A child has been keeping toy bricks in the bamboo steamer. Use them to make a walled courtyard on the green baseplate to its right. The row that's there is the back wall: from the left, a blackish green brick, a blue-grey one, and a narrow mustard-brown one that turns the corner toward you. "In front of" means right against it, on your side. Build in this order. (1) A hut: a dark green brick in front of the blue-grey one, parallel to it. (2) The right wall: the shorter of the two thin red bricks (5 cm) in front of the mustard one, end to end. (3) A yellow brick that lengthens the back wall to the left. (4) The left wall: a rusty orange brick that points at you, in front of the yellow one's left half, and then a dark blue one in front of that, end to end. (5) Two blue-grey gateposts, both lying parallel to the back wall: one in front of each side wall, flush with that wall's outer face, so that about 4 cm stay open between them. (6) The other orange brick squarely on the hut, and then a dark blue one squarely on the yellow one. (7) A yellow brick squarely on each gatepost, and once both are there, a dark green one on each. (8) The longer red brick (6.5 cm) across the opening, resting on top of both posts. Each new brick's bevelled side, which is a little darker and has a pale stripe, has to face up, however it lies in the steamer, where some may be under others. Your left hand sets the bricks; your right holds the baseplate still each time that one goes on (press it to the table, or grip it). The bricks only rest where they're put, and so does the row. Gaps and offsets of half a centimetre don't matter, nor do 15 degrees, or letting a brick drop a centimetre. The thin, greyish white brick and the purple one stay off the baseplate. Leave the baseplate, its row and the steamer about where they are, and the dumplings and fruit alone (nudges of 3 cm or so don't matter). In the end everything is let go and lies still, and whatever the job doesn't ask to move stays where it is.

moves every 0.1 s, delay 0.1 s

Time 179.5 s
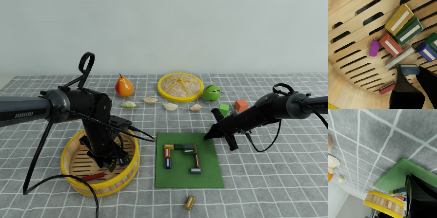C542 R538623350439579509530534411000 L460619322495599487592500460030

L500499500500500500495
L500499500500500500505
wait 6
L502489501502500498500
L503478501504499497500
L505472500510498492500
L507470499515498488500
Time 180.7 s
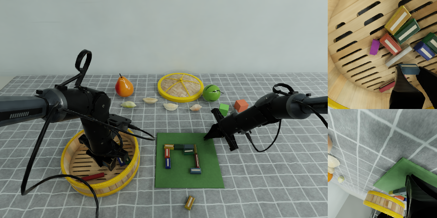C542 R538623350439579509530534411000 L460616322496599490592500460030

L509473497519498485500
L510476497520498484500
L514478496521499484500
L518480494521500484500
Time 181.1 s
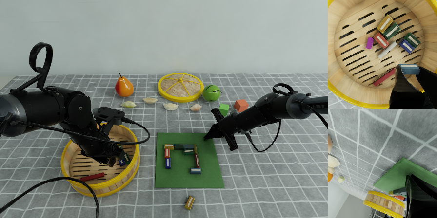C542 R538623350439579509530534411000 L463608320510599508592494461030

L524484492520502484500
L529486489520504483500
L532489487520506483500
L534490485520507482500
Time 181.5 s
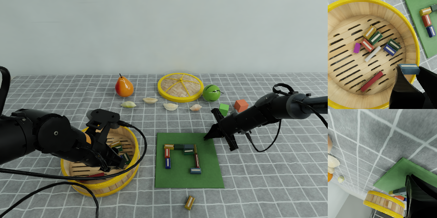C542 R538623350439579509530534411000 L470603316527592528589487457031

L537492484519508483500
L540493483518508483500
L528494490513505487500
L527497490512505489500
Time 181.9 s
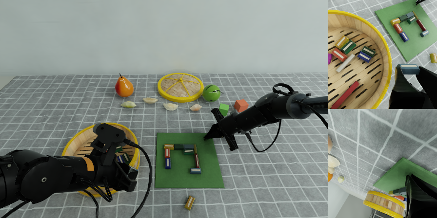C542 R538623350439579509530534411000 L482603309545580539581481445031

L530501487512506491500
L533504485512507491500
L530514487511505495500
L526522489509504498500
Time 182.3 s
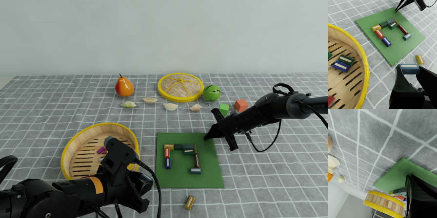C542 R538623350439579509530534411000 L492604303556570544574481436031

L521524492509503501500
R500502499 L517520494508502502500
L512517497508501502500
L508515499507500503500
